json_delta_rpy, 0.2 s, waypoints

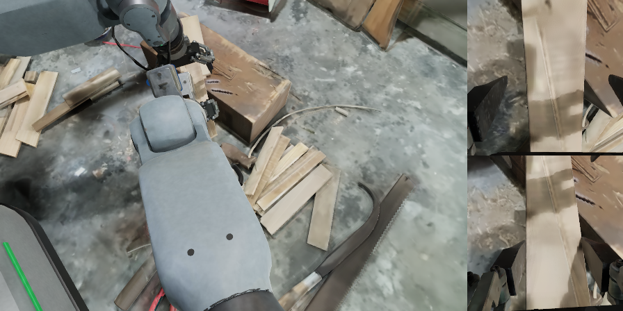R 489 90 195, 41 44 -80, 87 -45 20, 53. L 536 173 194, 25 3 -97, 86 -46 21, 90. Camera 310 -242 793, 26 30 -92, 77 -64 0

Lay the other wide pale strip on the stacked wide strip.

{"right": {"position": {"x": 0.5, "y": -0.1, "z": 0.0}, "rotation": {"roll": -0.1, "pitch": -0.1, "yaw": 0.0}, "grip": 0.12}, "left": {"position": {"x": -0.2, "y": 0.0, "z": -0.1}, "rotation": {"roll": 0.1, "pitch": 0.0, "yaw": 0.0}, "grip": 0.89}}
